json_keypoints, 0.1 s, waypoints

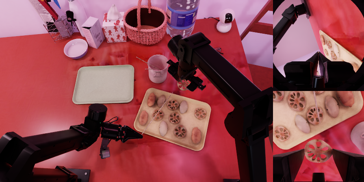R 400 -112 125, 7 -4 -100, 72 70 2, 56. L 183 57 97, -6 -95 -31, 31 28 -91, 1. Camera 2 -4 778, 48 11 -87, 7 -99 -9
{"right": {"points": [391.8, -106.7, 244.4, 373.1, -138.1, 124.0, 427.3, -85.4, 125.6]}, "left": {"points": [189.9, 171.1, 134.1, 186.2, 60.0, 87.5, 179.6, 54.1, 106.9]}}

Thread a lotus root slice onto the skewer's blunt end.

{"right": {"points": [383.7, -83.9, 251.0, 372.2, -118.7, 131.3, 413.9, -60.4, 131.8]}, "left": {"points": [189.5, 171.2, 133.4, 186.1, 59.8, 88.0, 179.9, 54.3, 106.2]}}
